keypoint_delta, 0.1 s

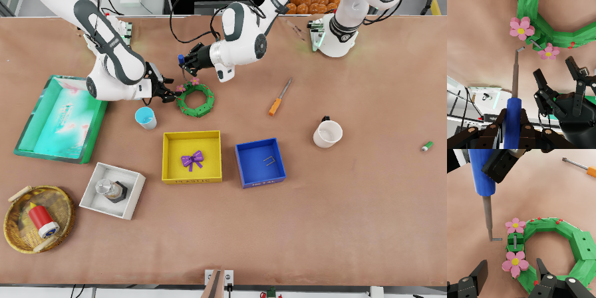R -214 973 605, 64 65 41, 52 2 -85, 66. L -166 866 647, -76 59 27, -24 12 -96, 20. Camera 1039, -1 95 32, 100 1 0

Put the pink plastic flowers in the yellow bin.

R509507503500504492495503500 L499508498499491519489496481
